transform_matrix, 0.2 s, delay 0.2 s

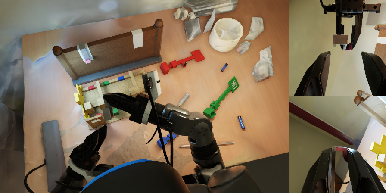R 282 -9 209, 70 71 -2, 36 -38 -85, 18. L 223 43 175, 45 -75 48, 32 -37 -87, 41. Camera 90 -14 687, 32 -14 -94, -40 -92 0
right matrix: 0.612 0.364 0.702 0.282 -0.591 -0.380 0.712 -0.009 0.526 -0.851 -0.018 0.209; gripper: 0.018
left matrix: -0.833 0.317 0.452 0.223 -0.548 -0.368 -0.751 0.043 -0.072 -0.874 0.481 0.175; gripper: 0.041

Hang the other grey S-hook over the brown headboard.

right matrix: 0.612 0.364 0.702 0.282 -0.591 -0.380 0.712 -0.009 0.526 -0.850 -0.018 0.209; gripper: 0.000
left matrix: -0.837 0.319 0.444 0.222 -0.542 -0.380 -0.750 0.041 -0.070 -0.868 0.491 0.178
